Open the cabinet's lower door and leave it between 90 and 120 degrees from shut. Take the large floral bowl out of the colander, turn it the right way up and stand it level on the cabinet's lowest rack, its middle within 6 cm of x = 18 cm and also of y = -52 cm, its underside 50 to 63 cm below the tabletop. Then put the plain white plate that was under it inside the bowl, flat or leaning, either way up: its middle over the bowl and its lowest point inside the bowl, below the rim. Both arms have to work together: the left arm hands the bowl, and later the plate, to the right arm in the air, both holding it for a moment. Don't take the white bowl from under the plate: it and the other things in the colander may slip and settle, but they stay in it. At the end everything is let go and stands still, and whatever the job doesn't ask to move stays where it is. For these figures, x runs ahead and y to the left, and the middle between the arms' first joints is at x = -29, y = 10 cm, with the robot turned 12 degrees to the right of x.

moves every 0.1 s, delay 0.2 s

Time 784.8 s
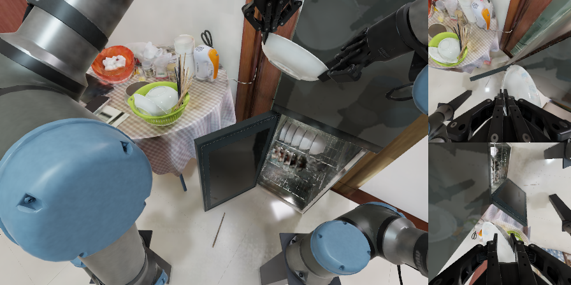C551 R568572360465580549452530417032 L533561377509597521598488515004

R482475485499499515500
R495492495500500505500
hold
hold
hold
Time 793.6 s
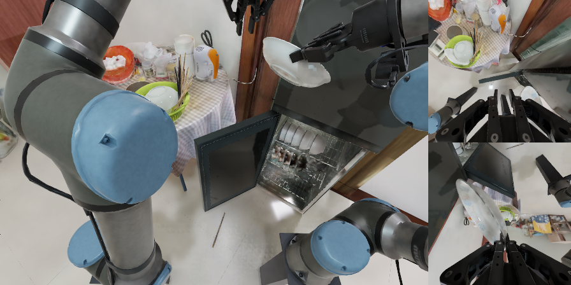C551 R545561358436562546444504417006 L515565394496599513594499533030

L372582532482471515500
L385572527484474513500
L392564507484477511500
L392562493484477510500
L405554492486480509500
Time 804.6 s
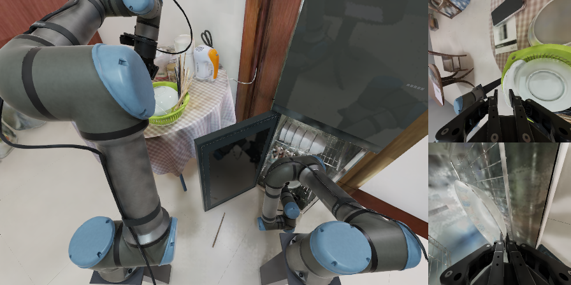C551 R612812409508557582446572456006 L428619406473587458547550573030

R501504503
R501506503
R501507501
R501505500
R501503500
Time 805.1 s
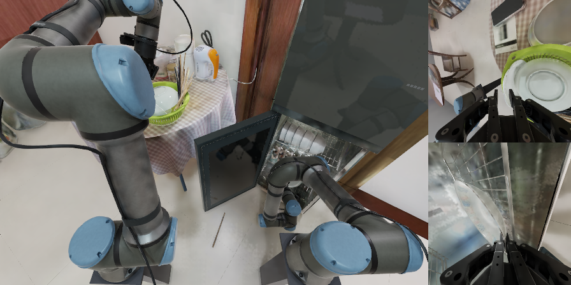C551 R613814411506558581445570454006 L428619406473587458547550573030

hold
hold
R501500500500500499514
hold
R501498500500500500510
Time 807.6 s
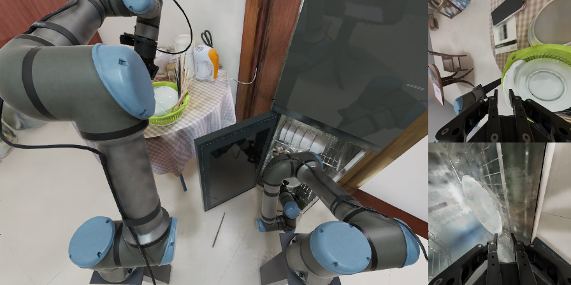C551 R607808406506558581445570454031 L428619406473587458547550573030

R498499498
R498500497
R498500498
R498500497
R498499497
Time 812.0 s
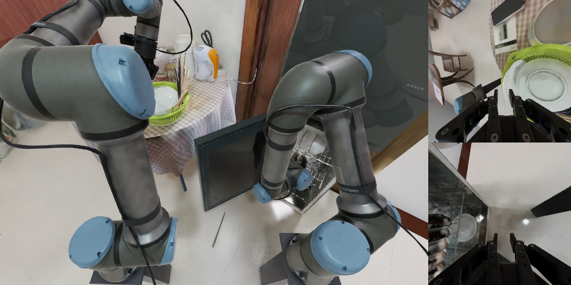C551 R588742359531595491447509416032 L428619406473587458547550573030

R506488480497501499500
R503494491
R500498498
hold
hold
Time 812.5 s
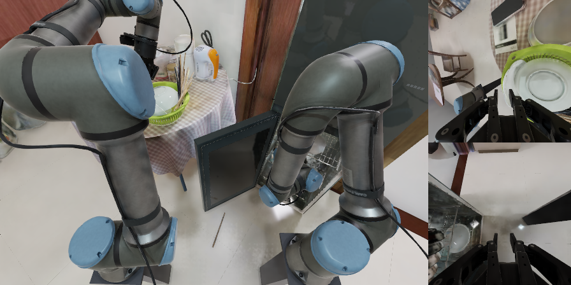C551 R592733346533593481445503417032 L428619406473587458547550573030

hold
R498498504
R492493513501500503500
R482484527504500505500
R472473540506500508500
R464460551508499510500
R459445559510499512500
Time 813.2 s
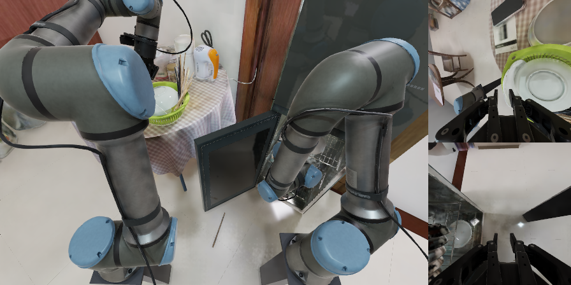C551 R588730352529594484445503417032 L428619406473587458547550573030

R458427563512498513500
R458409563513498514500
R461391558514497515500
R466376549515497516500
R474363535517496516500
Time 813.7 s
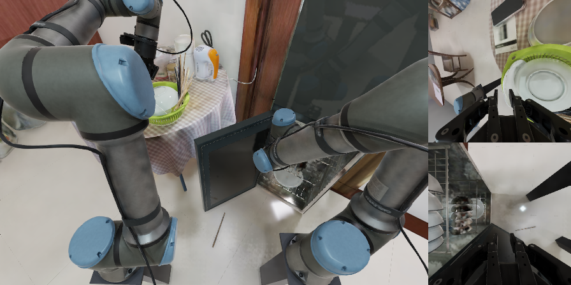C551 R570699378510599501446506416032 L428619406473587458547550573030

R482353520517495515500
R491350502517495514500
R499353485517495513500
R506361469517495512500
R511373457516495511500
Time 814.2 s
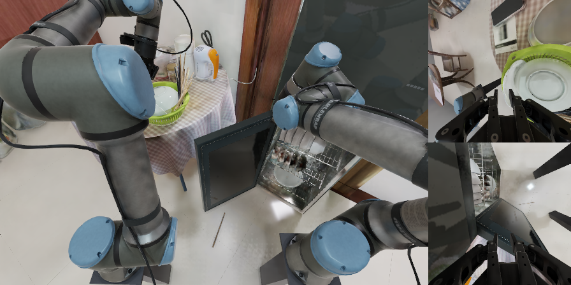C551 R560635389486596526449515415032 L428619406473587458547550573030

R515389450514496510500
R517408448512496508500
R516428451510497506500
R513449460508497504500
R508469475505498503500
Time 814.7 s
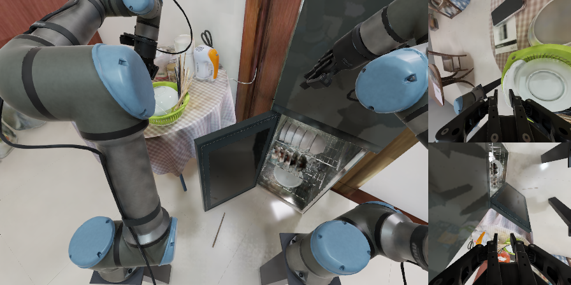C551 R566583369469584545452527417032 L428619406473587458547550573030

R503486489503499501500
R501496498
hold
hold
hold
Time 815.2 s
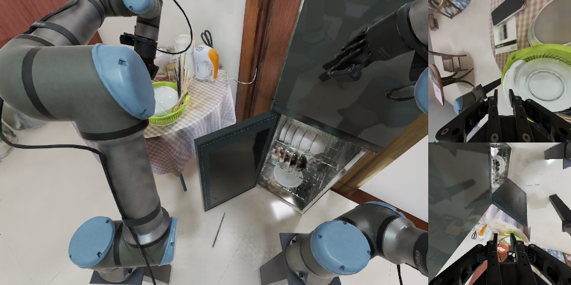C551 R569572360466580549452530418032 L428619406473587458547550573030

hold
L499504498
L498507497
L498507496
L498506497
L498506496
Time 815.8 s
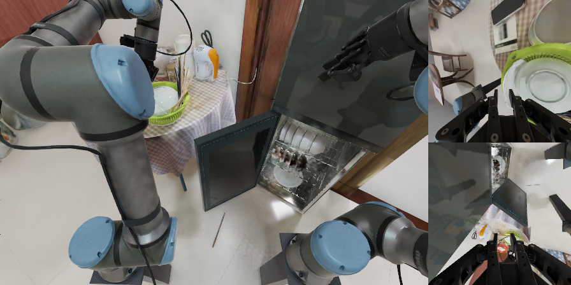C551 R569572360466580549452531418032 L428621406473587458547550573030

L498507496
L498506496
L498504498
L498504498
L499504498
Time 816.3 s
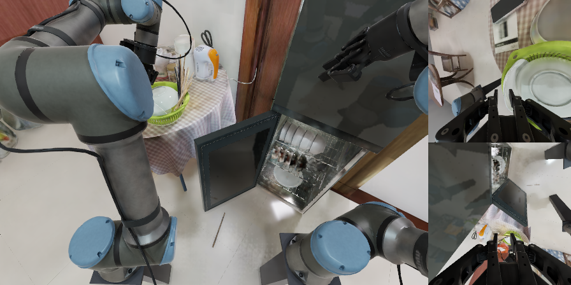C551 R569572360466580549452531418032 L427623404473587458547550573030

L499504498
L499503498
L498503498
L499503498
L499503499
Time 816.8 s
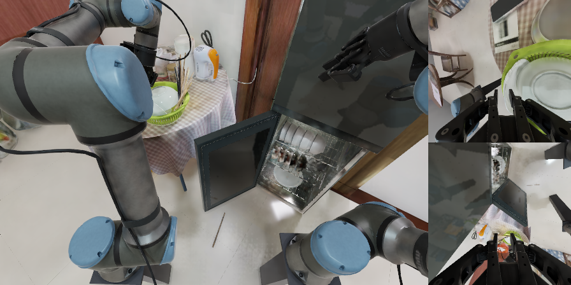C551 R569572360466580549452531418032 L427625403473587458547550573030

L499502499
L499502499
L499502499
L499503499
L499502499
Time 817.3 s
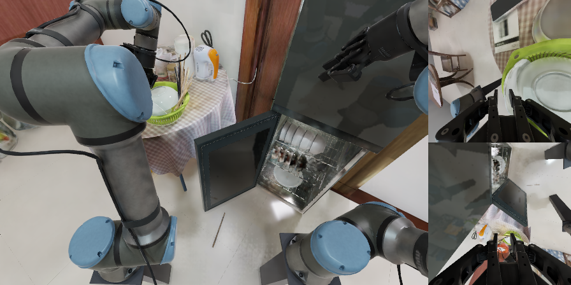C551 R569572360466580549452531418032 L426626403473587458547550573030

L499502498
L499502499
L499503499
L499502499
L499502498
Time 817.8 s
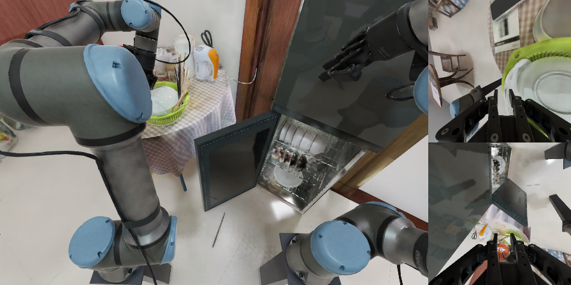C551 R569572360466580549452531418032 L426627402473587458547550573030

L499502498
hold
L500501500500500501470
L500500500500500501470
L500500500500500501470
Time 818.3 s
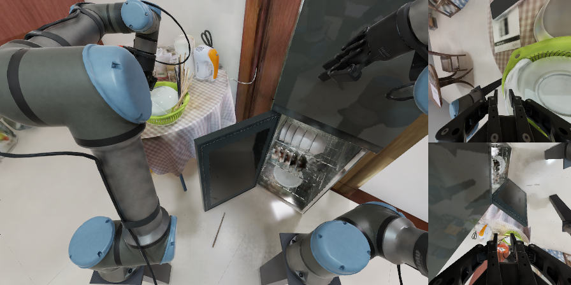C551 R569572360466580549452531418032 L426628402473587458547550573030

L500500500500500500486
hold
hold
hold
hold
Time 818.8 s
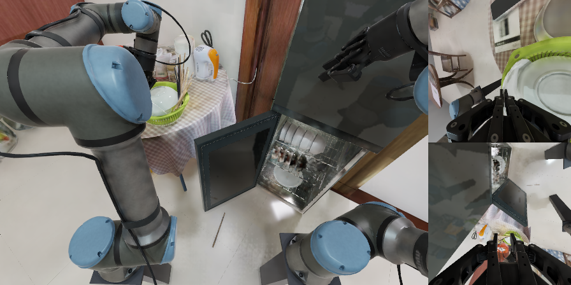C551 R569572360466580549452531418032 L426628402472586458547550573004

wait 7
L501496501497500501496
L501492503495500503496
L502487505492501505496
L503485505492501506496
L503488504493500505496
L503488505492500506496
L503488506490500507496
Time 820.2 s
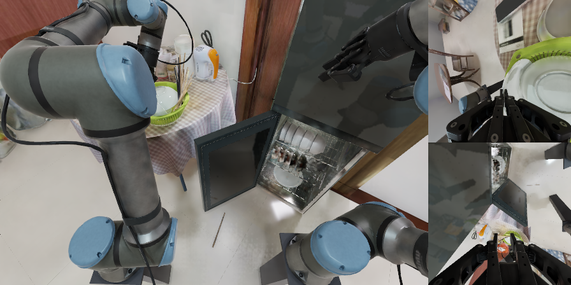C551 R569572360466580549452531418032 L426624403467580450544560567004

L503487506489501507496
L503487505490500506496
L503486505490500506496
L503485506490500507496
L502485504491500506496
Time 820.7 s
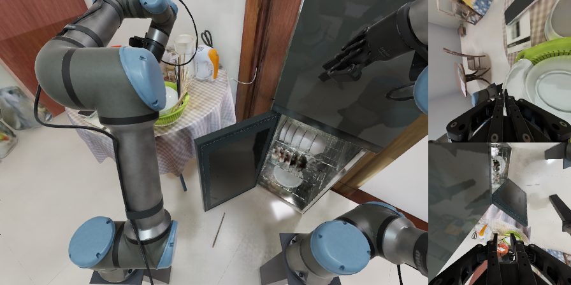C551 R569572360466580549452531418032 L428619404461569440538572558004

L501485502493500505496
L501484501494500504496
L501489501496501503496
L500489500
L498489498
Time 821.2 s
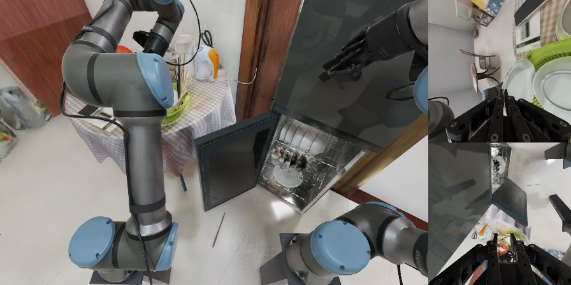C551 R569572360466580549452531418032 L428611406455556430530583547004

L497485497
L497486497
L498484496
L498484496501500499496
L497482496
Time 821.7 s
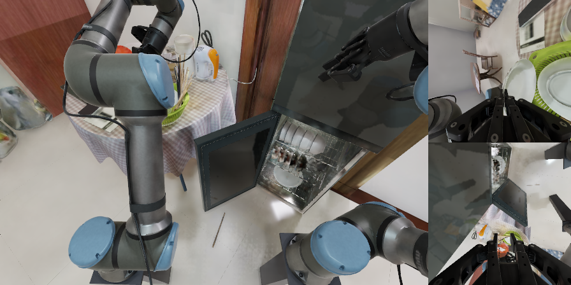C551 R569572360466580549452531418032 L428606405454555430530584546004

L497483496502500499496
L497483496503500499496
L497484496503500499496
L497483496503500498496
L498483496503500498496
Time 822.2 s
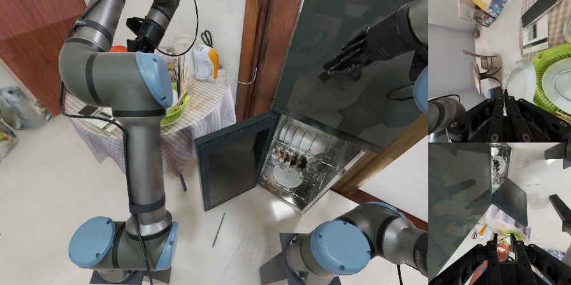C551 R569572360466580549452531418032 L427599403455557431531582548004

L498486497503500498496
L498487497
L498486496502500498496
L498485496503500498496
L499490498
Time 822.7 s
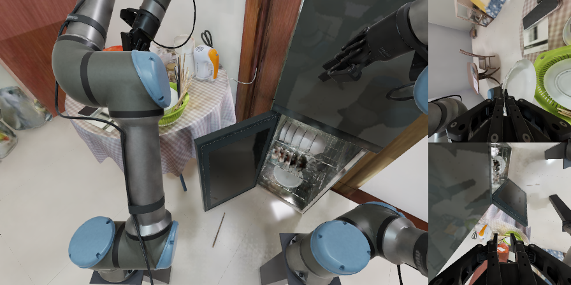C551 R569572360466580549452531418032 L426593402457561433533580551004

L500496499
hold
hold
hold
hold
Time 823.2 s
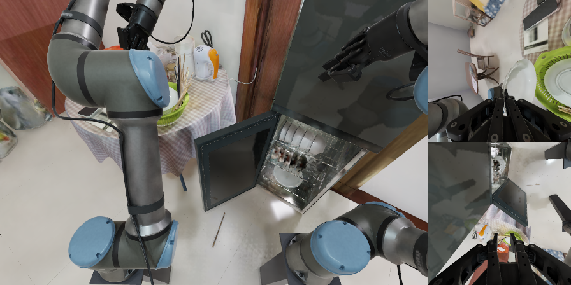C551 R569572360466580549452531418032 L425590401458563435534578553004

L511499500502501498496
L542500499507503491496
L585499496513507481496
L625495491519512471496
L652486483522517464496
L603488486515513475496
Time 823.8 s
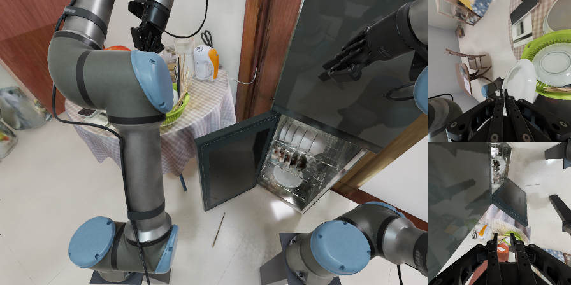C551 R569572360466580549452531418032 L445589401465575444548565558004

L607480478514516473496
L616470469515520469495
L603472471513518473495
L586469467512517476495
L573470467510516479495
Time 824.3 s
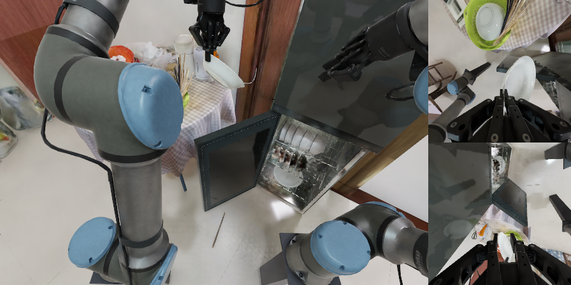C551 R569572360466580549452531418032 L496582393494596471581522554004

L574468463510516478495
L532484483504507490495
L508497496
hold
hold
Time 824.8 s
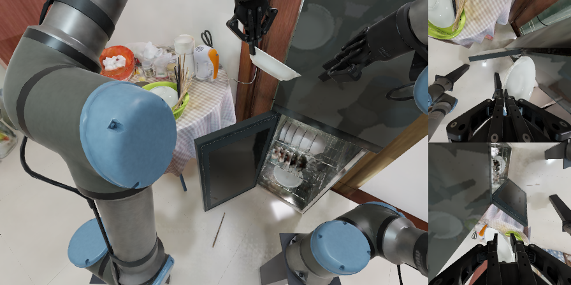C551 R569572360466580549452531418032 L527569379519597484593487535004

hold
R476491503502495506500
R433472503505485516500
R416464500506481519500
R445476497504487512500
R484492498501497504500
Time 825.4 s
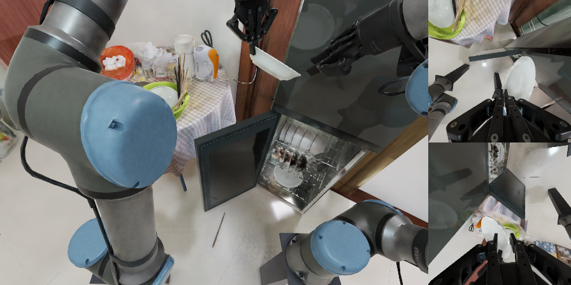C551 R555567361452573548458529414032 L527569379519597484593487535004

hold
hold
hold
hold
R498504502
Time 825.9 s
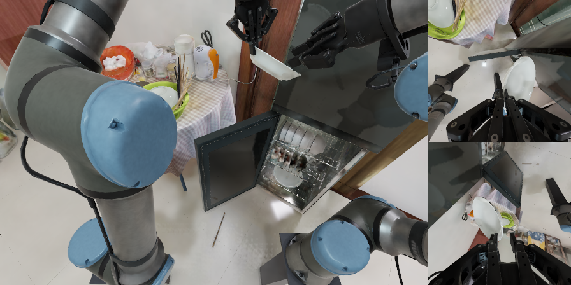C551 R546563360444569546462527412032 L528569379519597484593487535004

R496507505
R494509506
R495508505
R496508504
R496507504
R496507505
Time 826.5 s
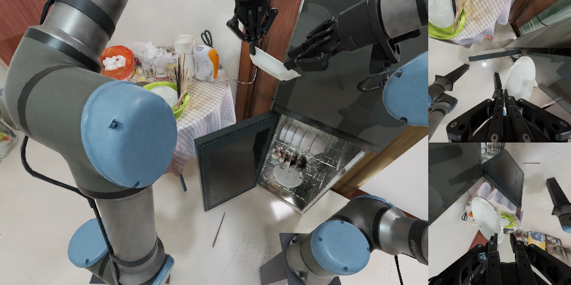C551 R545565362444568546461527412032 L528569379519597484593487535004

R496506504
R497506504500499500500
R497505503
R497505503
R498504502
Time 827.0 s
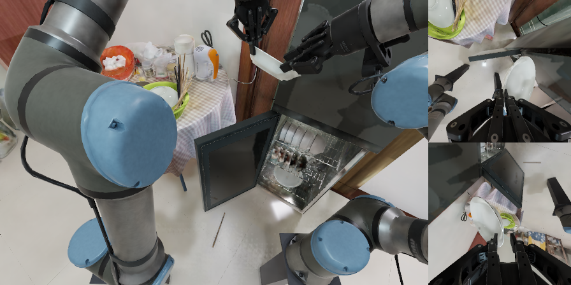C551 R544568364443568546462527412032 L528569379519597484593487535004

R498504502
R498504502
R497504503
R497503502
R498503502
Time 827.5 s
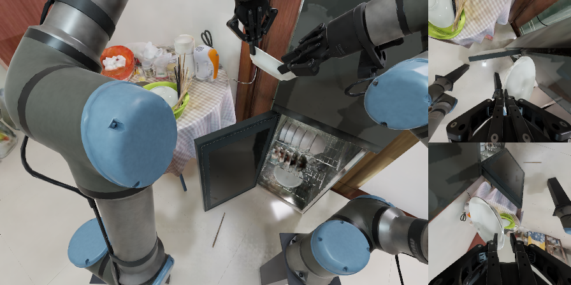C551 R543570365443568546462528412032 L528569379519597484593487535004

R498503502
R499503502
R498503502
R498503501
R498503502
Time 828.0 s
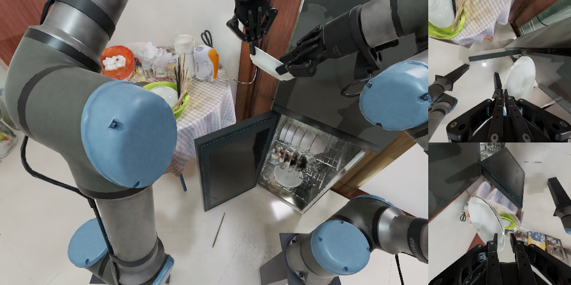C551 R542571365443568546462528412032 L528569379519597484593487535004

R498503502
R498502502
R498502501
R498503501
R499503501
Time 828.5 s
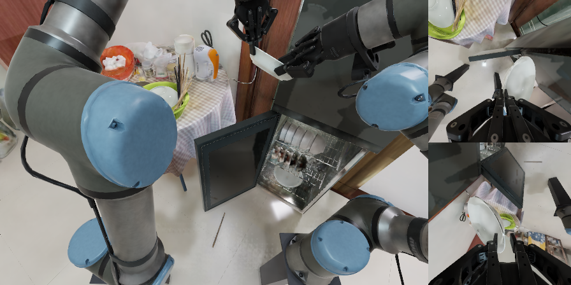C551 R541572366443568546462528412032 L528569379519597484593487535004

R499502501499500500468
R500501501499500500468
R499500501499499500469
R500499500500499500484
hold
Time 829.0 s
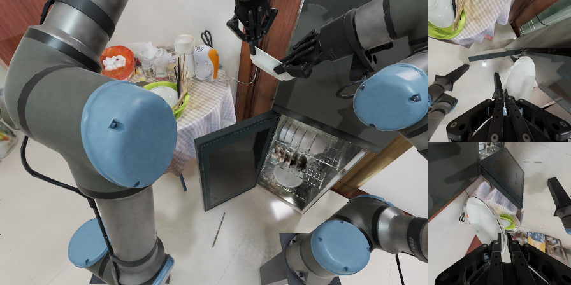C551 R541572366443569545462527411010 L528569379519597484593487535004

hold
hold
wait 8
L500500500500500500514
L500500500500500500508
L500500500500500500508
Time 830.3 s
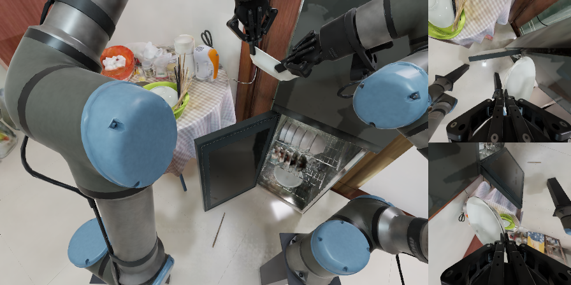C551 R541572366443569545463527411004 L528569379519597484593487535004

hold
hold
hold
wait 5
L499497500500500501513
L498495501500500501513
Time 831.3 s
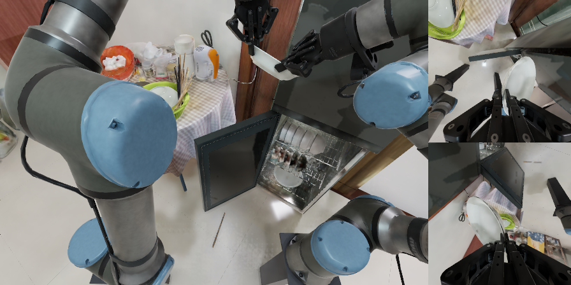C551 R541572366443569545463527411004 L528569379519597484593487535012

L498489502500500500517
L497486502500500500506
L497483503500500500505
L497486502
L497486503
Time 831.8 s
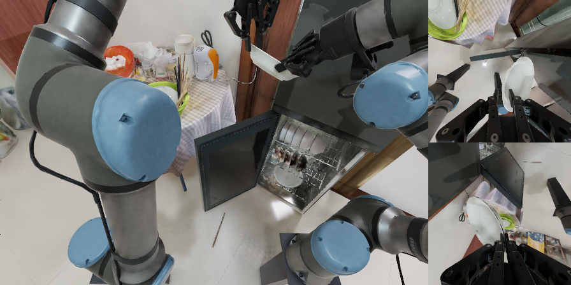C551 R541572366443569545463527411004 L527565379519597484593488535029

L497486502
L497485503
L498492502
L499497501
L499500500
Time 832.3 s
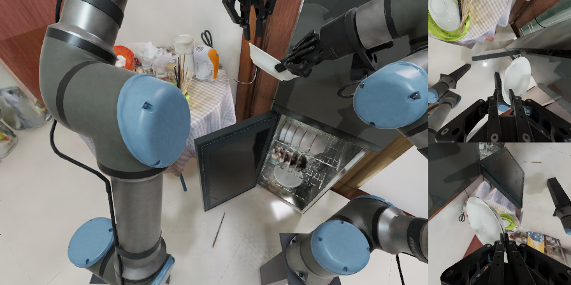C551 R541572366443569545463527411004 L526559380519597484593488535030

hold
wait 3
L487501508500497500500
L453506527497489501500
L409513545494478502500
L376517551491470502500
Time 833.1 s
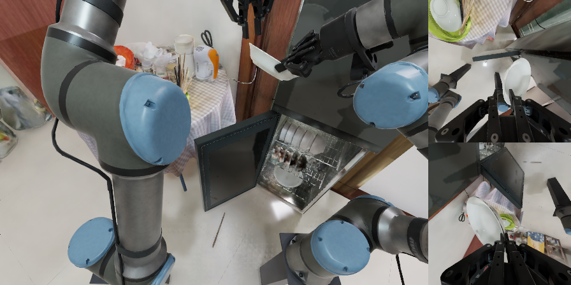C551 R541572366443569545463527411004 L522559382519597484592488537030

L366519540490468502500
L381517525491472501500
L418513511494481500500
L462506503497491500500
L491502501
